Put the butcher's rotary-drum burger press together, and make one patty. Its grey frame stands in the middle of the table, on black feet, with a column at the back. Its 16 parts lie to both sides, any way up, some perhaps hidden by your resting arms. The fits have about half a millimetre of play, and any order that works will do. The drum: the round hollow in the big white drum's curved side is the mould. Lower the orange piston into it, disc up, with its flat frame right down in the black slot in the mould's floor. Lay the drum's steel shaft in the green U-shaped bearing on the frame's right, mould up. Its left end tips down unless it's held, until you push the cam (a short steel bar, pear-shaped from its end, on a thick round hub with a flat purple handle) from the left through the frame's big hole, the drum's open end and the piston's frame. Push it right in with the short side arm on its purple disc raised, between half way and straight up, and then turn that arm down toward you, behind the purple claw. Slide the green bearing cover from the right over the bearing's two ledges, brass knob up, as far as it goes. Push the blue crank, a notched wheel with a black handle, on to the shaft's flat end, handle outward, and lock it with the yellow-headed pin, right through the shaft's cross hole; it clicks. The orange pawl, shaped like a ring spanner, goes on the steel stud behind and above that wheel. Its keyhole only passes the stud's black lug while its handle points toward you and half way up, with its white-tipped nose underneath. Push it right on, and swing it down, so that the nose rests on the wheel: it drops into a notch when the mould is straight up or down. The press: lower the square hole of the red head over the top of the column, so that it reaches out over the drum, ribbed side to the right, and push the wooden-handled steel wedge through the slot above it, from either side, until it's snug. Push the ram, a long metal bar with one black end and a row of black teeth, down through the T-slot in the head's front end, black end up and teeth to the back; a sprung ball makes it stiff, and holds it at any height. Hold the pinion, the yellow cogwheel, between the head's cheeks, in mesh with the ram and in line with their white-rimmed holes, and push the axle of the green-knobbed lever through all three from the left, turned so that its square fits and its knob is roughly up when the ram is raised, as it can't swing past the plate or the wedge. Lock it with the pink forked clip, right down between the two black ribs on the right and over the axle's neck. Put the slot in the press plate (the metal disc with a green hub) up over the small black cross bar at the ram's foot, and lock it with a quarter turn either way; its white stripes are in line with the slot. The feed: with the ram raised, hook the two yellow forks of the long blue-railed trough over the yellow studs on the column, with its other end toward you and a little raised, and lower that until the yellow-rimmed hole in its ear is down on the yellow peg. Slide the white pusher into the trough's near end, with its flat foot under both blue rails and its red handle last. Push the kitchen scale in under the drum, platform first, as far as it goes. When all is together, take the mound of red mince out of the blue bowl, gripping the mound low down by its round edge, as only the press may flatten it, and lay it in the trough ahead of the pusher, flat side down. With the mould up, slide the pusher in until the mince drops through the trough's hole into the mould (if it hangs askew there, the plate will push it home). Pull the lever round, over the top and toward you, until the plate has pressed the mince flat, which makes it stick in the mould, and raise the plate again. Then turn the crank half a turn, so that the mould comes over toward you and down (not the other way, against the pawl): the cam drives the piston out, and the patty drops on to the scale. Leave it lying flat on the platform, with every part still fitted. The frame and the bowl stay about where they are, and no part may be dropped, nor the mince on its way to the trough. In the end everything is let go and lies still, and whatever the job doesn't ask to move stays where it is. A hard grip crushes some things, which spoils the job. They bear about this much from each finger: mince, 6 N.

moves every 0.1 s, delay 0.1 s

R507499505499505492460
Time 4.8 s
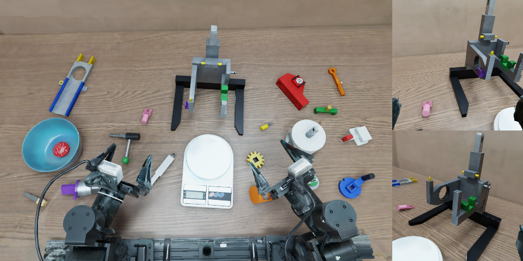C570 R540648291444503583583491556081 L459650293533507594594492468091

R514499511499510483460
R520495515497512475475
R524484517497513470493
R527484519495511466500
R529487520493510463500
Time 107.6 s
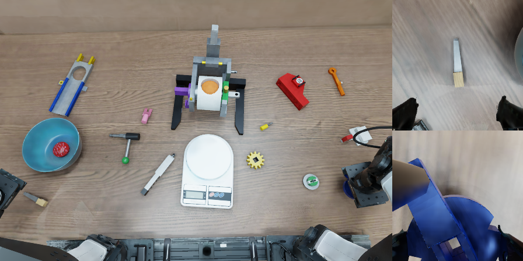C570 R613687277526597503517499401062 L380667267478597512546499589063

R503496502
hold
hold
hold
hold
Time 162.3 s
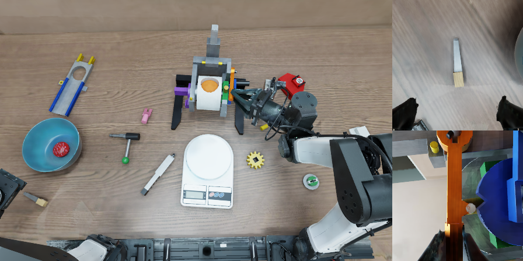C570 R524658337417507556501599489013 L380667267478597512546499589063

R502500499
hold
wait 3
R501501500499501501514
R500501499499500501513
R500501500499500501510
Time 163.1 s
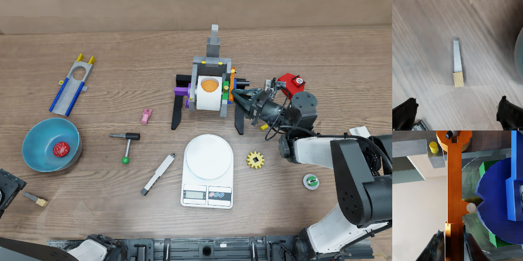C570 R524658337418508556501599487025 L380667267478597512546499589063

R500498502
R500498501
R500498501
R504498497
R509499494501499499500
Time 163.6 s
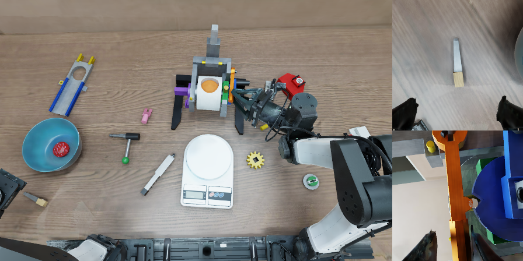C570 R524658337418508556500599487025 L380667267478597512546499589063

R512499490
R514497489502498499500
R514495489503498498500
R516494490504499497500
R521495495501504496500
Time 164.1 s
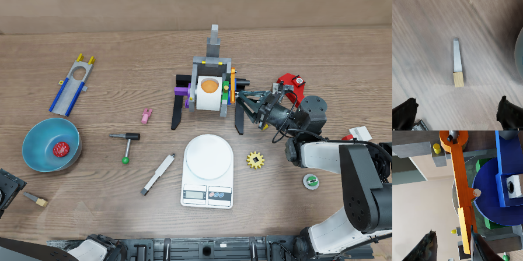C570 R530656334418507557500599488025 L380667267478597512546499589063

R526497499497508495500
R523501505492510493518
R520503509490512491518
R516504514491513489509
R516499521493514486500
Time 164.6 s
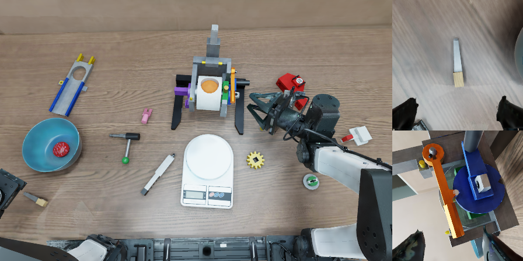C570 R537660332425525561504594466042 L380667267478597512546499589063

R518502522492515483500
R520507521491515480500
R521517514487514475500
R522525509482513472500
R523528505481510469500
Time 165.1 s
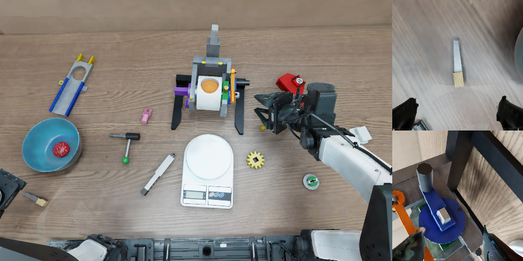C570 R543669333446560559517576438042 L380667267478597512546499589063

R524529504481508468500
R523533500480504468500
R521534496478502469500
R518526498482500472500
R515518501485498475500
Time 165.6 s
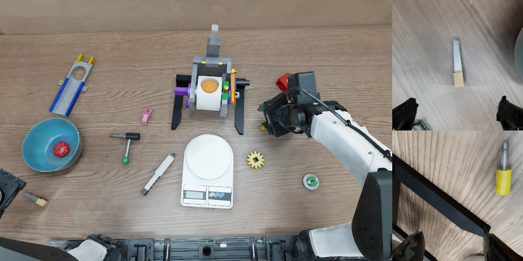C570 R549680328475590534534542416042 L380667267478597512546499589063

R513513501488497478500
R511511502489497479500
R509509502490496481500
R508507502490496482500
R507505503491496484500
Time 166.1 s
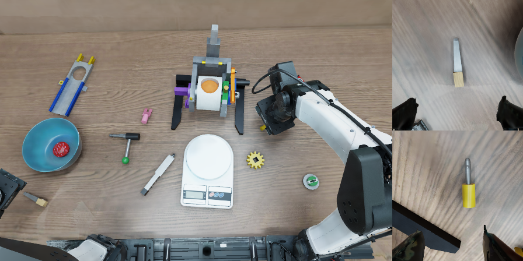C570 R551683326495598517543518412042 L380667267478597512546499589063

R506504504493496485500
R505504502493495487500
R503504500492495488500
R503504501494496491500
R502505504497497494500
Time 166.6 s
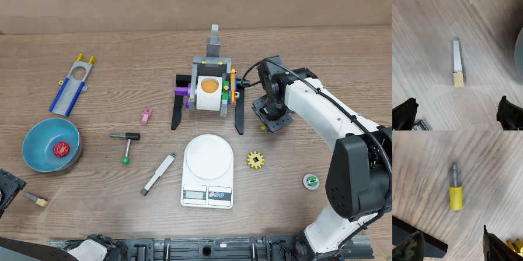C570 R551682325506599508548504412042 L380667267478597512546499589063

R503505504498498495500
R503505503498498495500
R503506502498498496500
R502506502497498496500
R502505502498498497500
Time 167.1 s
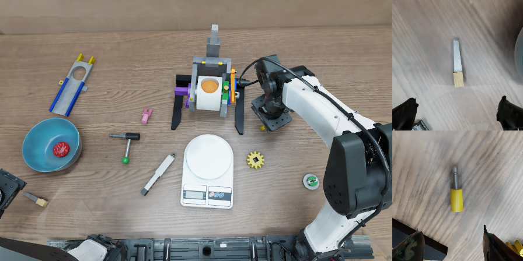C570 R552683326508599507548502412042 L380667267478597512546499589063

R501503502499498498500
hold
hold
hold
hold
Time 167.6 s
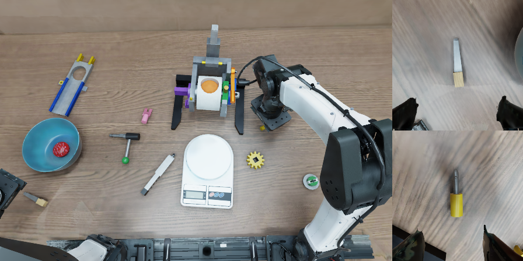C570 R552684326510599506550500413042 L380667267478597512546499589063

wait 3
R501507499499499501500
R503514499498498501500
R504521498498498501500
R504524497
R505520492497500501500
R505520490496500501500
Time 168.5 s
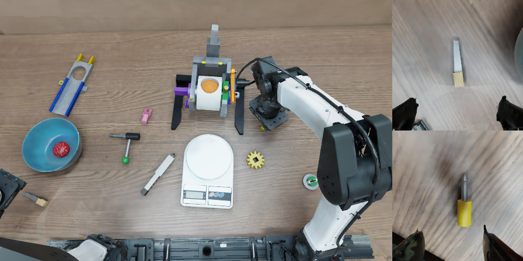C570 R552688328510599507553501415042 L380667267478597512546499589063

R505518492497501501500
R505518493497501501500
R505518492497501501500
R506517492497501502500
R506517492497502501500
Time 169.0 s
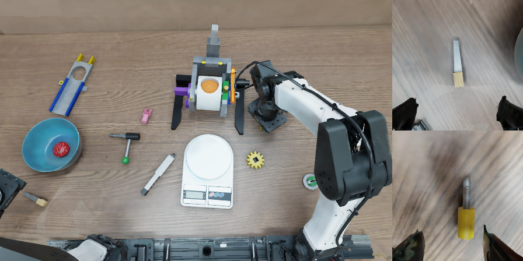C570 R552692328510599507554501416042 L380667267478597512546499589063

R506517492497502501500
R504515491497502502500
R505511490497502502500
R504509491498502501500
R504508492498502502500
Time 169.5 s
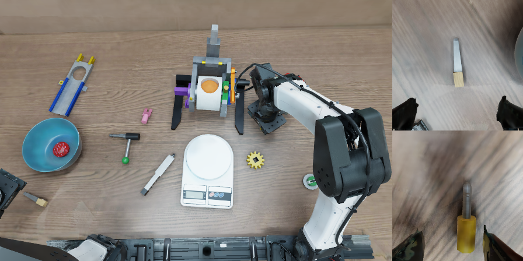C570 R552695328510599507553501415042 L380667267478597512546499589063

R504507491498502501500
R504507491497502501500
R503505493
R501502497
R500502498
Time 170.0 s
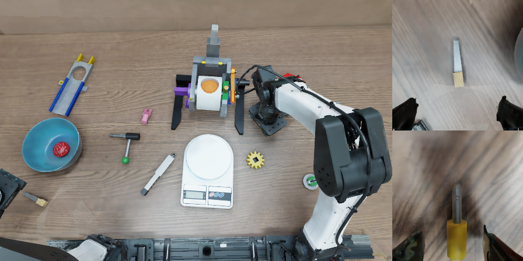C570 R553696327509599505552499415042 L380667267478597512546499589063

hold
hold
hold
R501500499500500500460
R501500499500500500460
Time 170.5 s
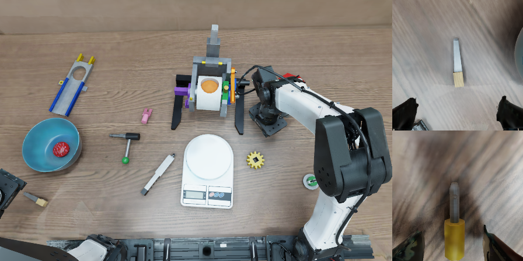C570 R553696326509600505552499415019 L380667267478597512546499589063

R500500500500500500482
R500500501501500500489
R500500501501500500489
R500500500500500500489
R500490502
R499479503501499500490
R499469503
R498459507503500500490
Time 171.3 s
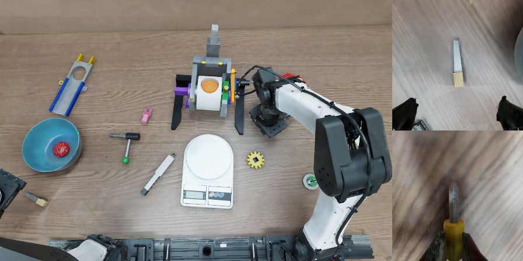C570 R554696323510599499552494415012 L380667267478597512546499589063

R497460514506500501490
R496466518509500502490
R496474515508499502490
R497478512507499501490
R497479511507500501490
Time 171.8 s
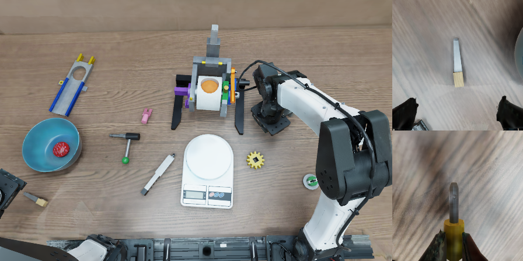C570 R554691324510599499552494415012 L380667267478597512546499589063

R497479511507500501490
R498481511506500501490
R498487507504499500490
R499495503
hold
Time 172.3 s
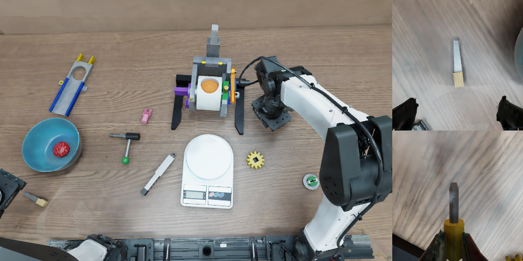C570 R553686327509599505552500415012 L380667267478597512546499589063

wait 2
R491495502499504509490
R482488505498508518490
R474478508498512527490
R470472509497515532490
R468463508495517536490
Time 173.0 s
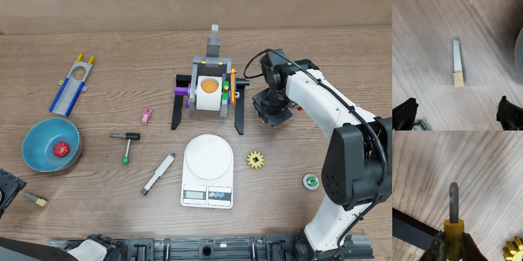C570 R548679329487599503541508409012 L380667267478597512546499589063

R466455508495518540490
R466450508494519542490
R465446505493519544490
R465446504492518544490
R466446503491516545490
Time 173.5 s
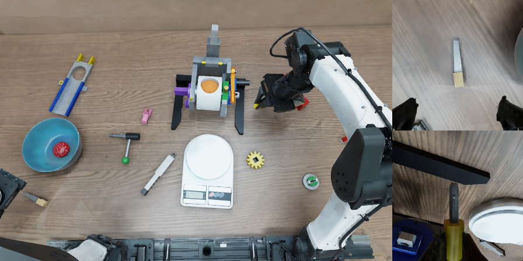C570 R540662332445583505512514402012 L380667267478597512546499589063

R468452505491514544490
R470456508490512542490
R474463511491509539490
R478468513491506536490
R482477513491503531490
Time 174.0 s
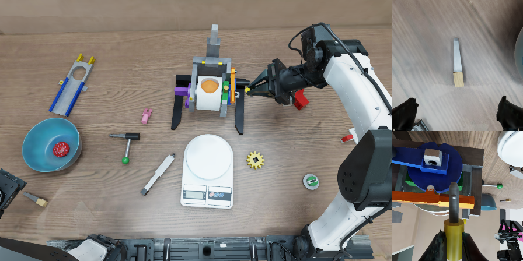C570 R532649336418556510494509401012 L380667267478597512546499589063

R486486514490502528490
R489497514490500524490
R491503512490500521490
R493510511492499518490
R495515509493499515490
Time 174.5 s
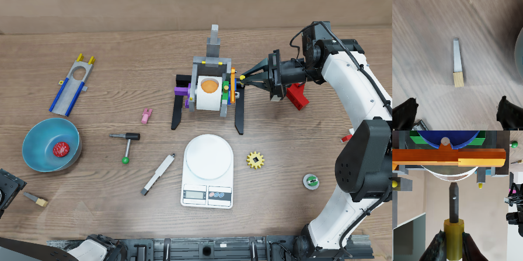C570 R528645341407536510491503400012 L380667267478597512546499589063

R497522506493499512490
R498526503493499509490
R499527499492499508490
R500529497492499507490
R500530496492500506490
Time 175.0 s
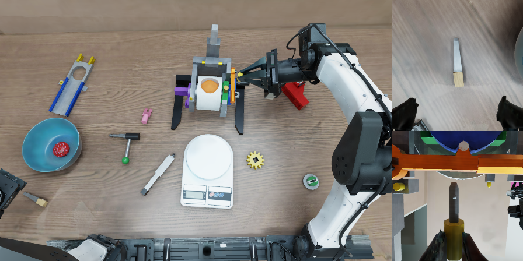C570 R527648344405531510491504400012 L380667267478597512546499589063

R500530496492500505490
R500529495491500505490
R500528496492499505490
R500526496492499505490
R500523496492499505490
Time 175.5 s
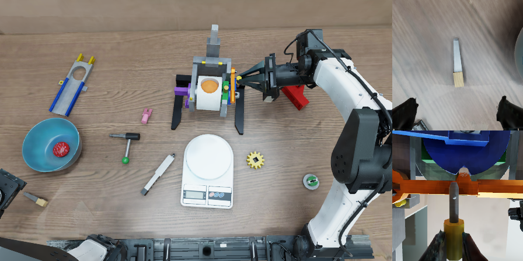C570 R527653344405530510491503400012 L380667267478597512546499589063

R500519495493499505490
R500518495493499505490
R500518495493499505490
R500518495493499505490
R500516495495499504490
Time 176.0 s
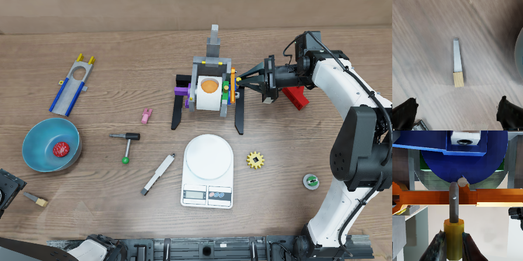C570 R527655343405529508491499400012 L380667267478597512546499589063

R500509497497500503490
hold
R500498500
hold
hold
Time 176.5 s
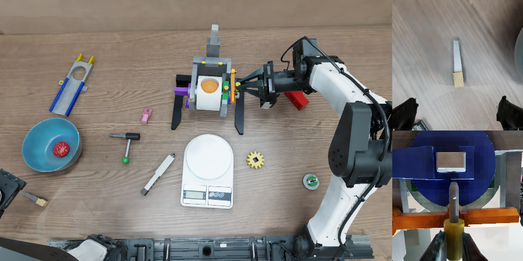C570 R527658342404526507491496400012 L380667267478597512546499589063

hold
hold
hold
hold
R500500500
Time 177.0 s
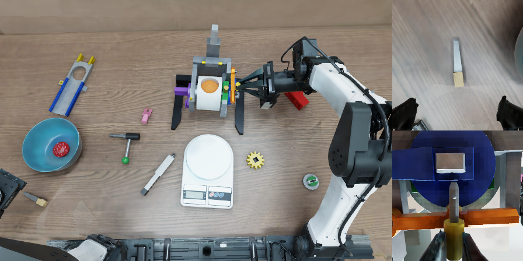C570 R527658343404526508491496400012 L380667267478597512546499589063

R500501500
R500501500501500500490
R500501500502500500490
hold
hold
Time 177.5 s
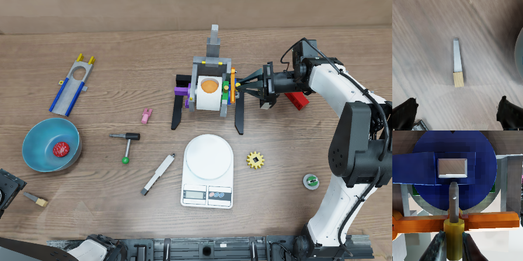C570 R527659343404526508491497400012 L380667267478597512546499589063

R500498500
R500498500
R500497500
R500498500
R500498500
R500498500
R500498500
R500498500
R500498500
R500498500
R500498500
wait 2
R500500500
R500501500
R500502500
R500503499
